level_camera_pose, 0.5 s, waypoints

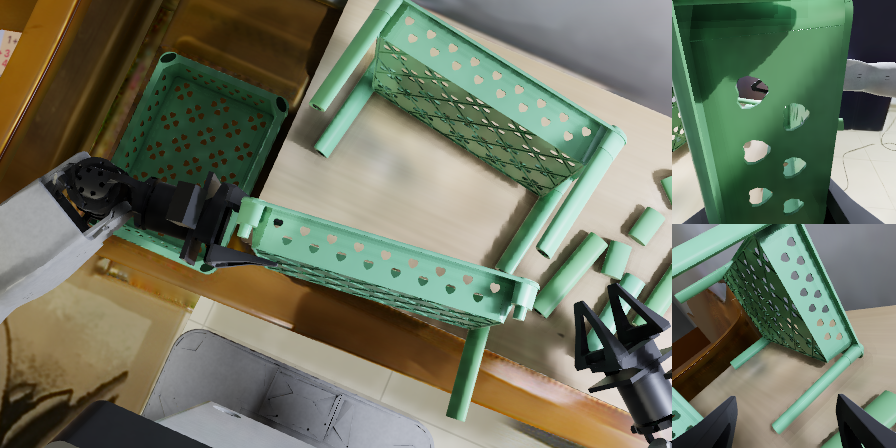R 314 940 55, -43 -1 90, 78 50 38, 61. L -71 888 119, 95 0 -30, -30 -2 -95, 44. Camera 1284, 0 99 16, 100 0 0
R579735264457499590578550538061 L482722280595500470470498405044

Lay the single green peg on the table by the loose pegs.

R556740246471524593573568505062 L482722280595500470470498405000
